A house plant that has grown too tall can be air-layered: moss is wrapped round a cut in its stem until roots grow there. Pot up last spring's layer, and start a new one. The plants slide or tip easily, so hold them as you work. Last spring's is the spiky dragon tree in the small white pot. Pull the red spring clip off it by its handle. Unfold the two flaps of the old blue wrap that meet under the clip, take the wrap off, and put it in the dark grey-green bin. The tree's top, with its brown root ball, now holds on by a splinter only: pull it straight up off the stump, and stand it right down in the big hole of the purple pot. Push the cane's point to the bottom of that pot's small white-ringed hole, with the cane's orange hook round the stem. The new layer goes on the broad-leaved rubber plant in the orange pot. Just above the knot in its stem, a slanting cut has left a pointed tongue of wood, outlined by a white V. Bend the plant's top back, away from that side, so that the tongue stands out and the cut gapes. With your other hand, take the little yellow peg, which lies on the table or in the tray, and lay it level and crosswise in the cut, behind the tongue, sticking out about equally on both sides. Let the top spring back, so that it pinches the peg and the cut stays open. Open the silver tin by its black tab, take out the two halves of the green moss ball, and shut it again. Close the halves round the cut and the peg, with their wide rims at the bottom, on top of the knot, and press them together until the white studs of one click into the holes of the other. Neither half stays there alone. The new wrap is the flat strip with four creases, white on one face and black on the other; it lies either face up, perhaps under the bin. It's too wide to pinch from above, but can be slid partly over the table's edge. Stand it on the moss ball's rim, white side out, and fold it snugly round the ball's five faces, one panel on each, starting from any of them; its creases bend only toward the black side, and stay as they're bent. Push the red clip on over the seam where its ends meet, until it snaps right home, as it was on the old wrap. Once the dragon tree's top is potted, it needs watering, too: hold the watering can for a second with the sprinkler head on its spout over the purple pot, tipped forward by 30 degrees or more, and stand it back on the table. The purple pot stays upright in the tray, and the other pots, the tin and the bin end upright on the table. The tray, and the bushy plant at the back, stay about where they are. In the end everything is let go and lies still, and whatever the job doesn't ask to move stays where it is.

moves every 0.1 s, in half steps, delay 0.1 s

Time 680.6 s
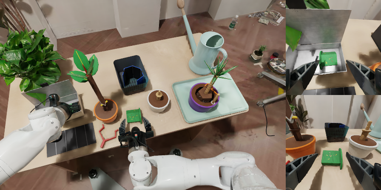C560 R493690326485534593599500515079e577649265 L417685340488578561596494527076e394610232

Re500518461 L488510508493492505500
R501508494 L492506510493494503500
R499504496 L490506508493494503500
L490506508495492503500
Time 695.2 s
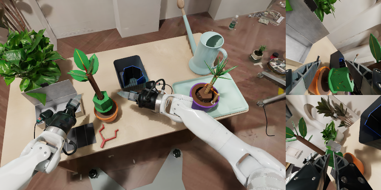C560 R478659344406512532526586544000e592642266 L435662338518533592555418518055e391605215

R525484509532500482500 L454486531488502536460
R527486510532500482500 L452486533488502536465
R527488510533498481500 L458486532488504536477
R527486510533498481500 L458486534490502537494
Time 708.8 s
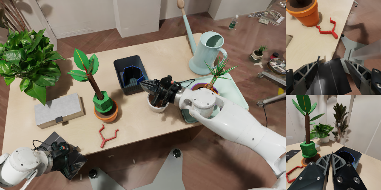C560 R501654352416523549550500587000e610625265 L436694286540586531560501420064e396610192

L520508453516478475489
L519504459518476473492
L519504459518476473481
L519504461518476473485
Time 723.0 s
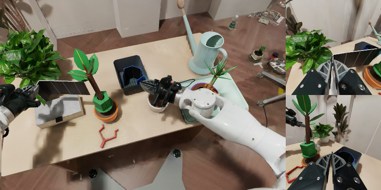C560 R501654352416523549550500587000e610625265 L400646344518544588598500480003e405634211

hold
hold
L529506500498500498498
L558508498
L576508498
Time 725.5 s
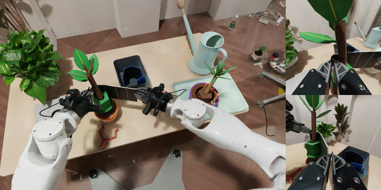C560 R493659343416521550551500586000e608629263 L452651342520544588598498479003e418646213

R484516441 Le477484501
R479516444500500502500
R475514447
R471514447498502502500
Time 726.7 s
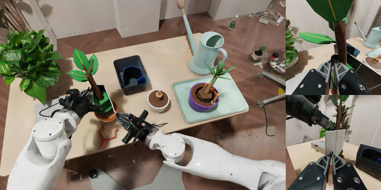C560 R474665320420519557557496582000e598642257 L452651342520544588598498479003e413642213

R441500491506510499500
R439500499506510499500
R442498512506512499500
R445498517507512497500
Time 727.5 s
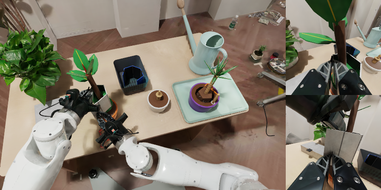C560 R456666325433515573571485569000e574653258 L451651342520544588598498479003e410639214

R487498522510516494500
R487500522510514494500
R490498518507510495500e471502510
R497498516505510497500
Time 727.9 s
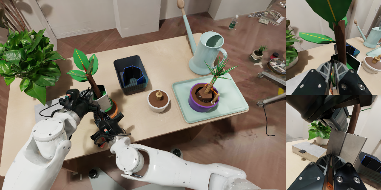C560 R454666329441514579576478561000e568655258 L451651342520544588598498479003e409638214

R499498516505508497500 Le489488502
R502498519505508497500 Le487488503
R504498517505506497500 L502504498
R506496511 L502508498
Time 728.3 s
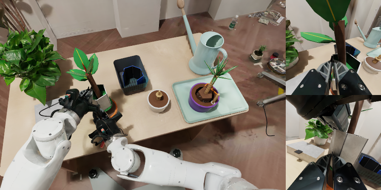C560 R454666330444513582578476557000e565655258 L451650342519544588598499479003e408637214

R504496509 L502508498
R504496509 L502506498
R503496507 L502506498
R503494507 L502506498
R503494507 L502506498
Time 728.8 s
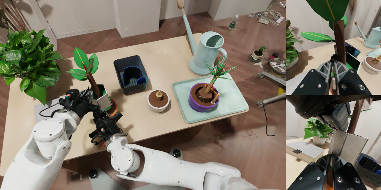C560 R454666330445513582578475557000e565655259 L451651342519544588598499479003e408637214

R503494507 L500506498
R503496505 L500504498
R503496505 L500504498
R503496505 L500504498
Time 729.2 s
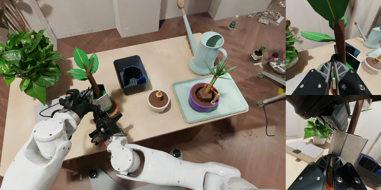C560 R454666331445513582578475557000e565655259 L451651342519544588598498479003e408637214

R501496504
R503496505
R503496505
R501496504
R501496504
R503496505
R503496505
R501496504
R501496504 L500502498498500500514
R503496505 L500502500498500500506
R501496504 L498502500500500500505
R502496502 L496502501
R502498502 L492488488
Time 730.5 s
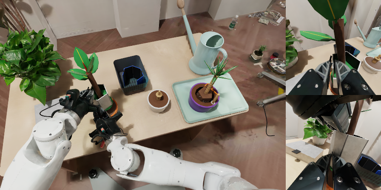C560 R454666331445513582579474556000e565655259 L451651342520544588598498479009e408636213

L491472476
R502498502 L480464469
L471458471
R496502479 L459460473
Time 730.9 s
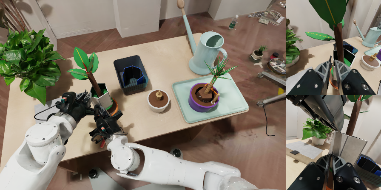C560 R455665332446512583579474556000e565655258 L449648335520546586598497479009e405633208

R495502458 L455458472e468448458
R511512447493496505514 L474492468504500501505e477456454
R527520451490492510511 L497526465505502503505
R542528456490492510508 L511548459
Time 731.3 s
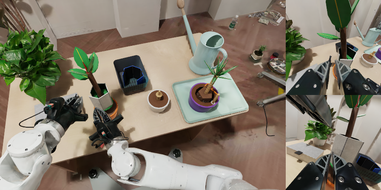C560 R457665326444511582579479557010e569655256 L445649328521545587597498478013e401625200

R546536477489490512521 L511548459502502500500
R544544493486488515521 L512546462502504500500
R550548507486490517512 L510546461
R527552516489492514511 L510548461504502501508
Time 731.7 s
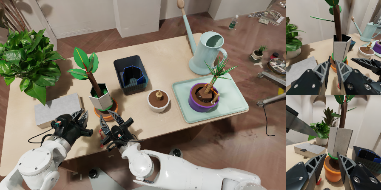C560 R466670325437508577577493563031e579653254 L447660320522545586597498476013e402622192

R509560526490492506511 L513550460502504500508
R495556532490494506506 L513552460502504500505
R496530520495496505500 L510552461502502500505
R495514503 L513554460502502500500
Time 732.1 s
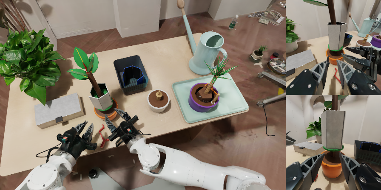C560 R467679331434509575575500566041e581652255 L450672311524545586596499473022e403620186

R495506493 L512552462502504500500
R495506493 L512552462
R495506493 L510552461
R495506493 L512548466502502500500
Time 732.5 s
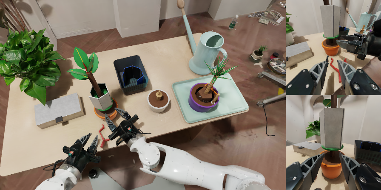C560 R467679331434509575575500566041e580652255 L453683302526545585596499471024e405620183

R497504493 L506530481
R497504493 L503520486502502500508
R497502495 L505518487504500499508
L505520487e515510487
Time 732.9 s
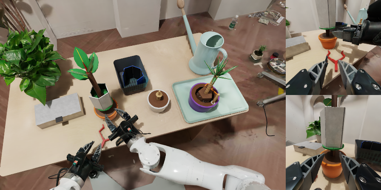C560 R467679330434509574575500567041e580652255 L454691297527545585595500470031e406621181

L504514491502500500500
L501508494
L500504498
L500504498
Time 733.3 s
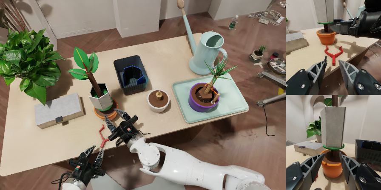C560 R467679330434509574574500567041e580652255 L455695294528546584595500469032e408622180

L500502500
L502502498504502499500
L502502498
hold
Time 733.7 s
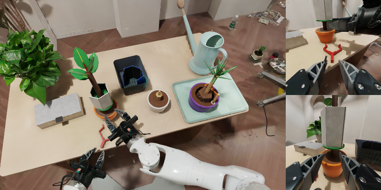C560 R466679330434509574574500567041e580652255 L456697292529545584595499468032e408622179

L499494506
L498490510
L498490510
L496492507
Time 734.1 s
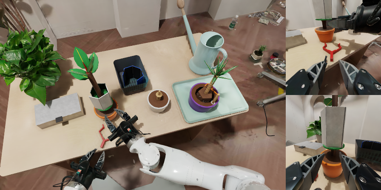C560 R466679330434509574574500567041e580652255 L456697292529545585595499468032e409622179

L497494505
L499496504
L499496504
hold
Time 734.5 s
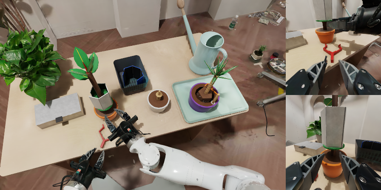C560 R466679330434509574574500567041e580652255 L456696293529544585595500468032e409623179

hold
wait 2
R488502516500498500500 L504508511
R477504532500496500500 L505516524
R471500547502496500495 L509522526500498500495
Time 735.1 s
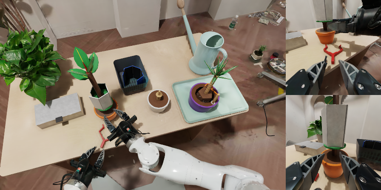C560 R464681331432510573573501568041e578652257 L456697296528544585595500468032e410625180

R471496551504494501495 L509522526500498500495
R471498551504494501494 L509522526500498500494
R472498551502496500500 L508522528
R483496533502498500464 L507514516498500500474
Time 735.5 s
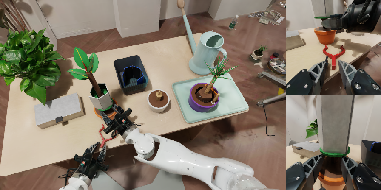C560 R458681340429509569570501572034e573652262 L457701301527544586595500470025e413631182

R494494517502500500465 L503506503498500500475
R499496504502500500479 L503504497500500500488
R499496504502500500480 L502502498500500500492
R499496504502500500480 L500504498500500500492
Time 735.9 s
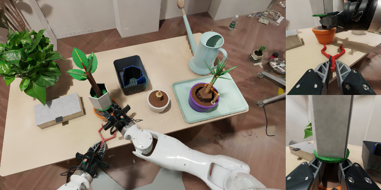C560 R457681341429509570570500572020e571652263 L458701302527544586595500470010e414632183

R499496504 L500502498500500500492
R500496502 L491474496498506502492
R500496502 L483446494498510502492
R500496502 L476432499502512502492
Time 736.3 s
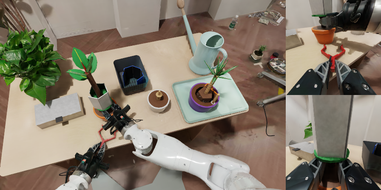C560 R457681342429509570570500572020e571652263 L456697301530545584594500467010e410628184

R500496502 L460452493499522504492
L439468489498532508492
L444482496500522508492
L446486503501524506492
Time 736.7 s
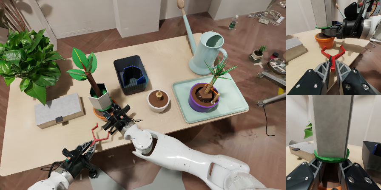C560 R457681342429509569570500572020e571652263 L447690300542547578588502452010e400615187

L446482505500534500491
L428478521503536503491
L434480531504536501491
L446472541503534497491
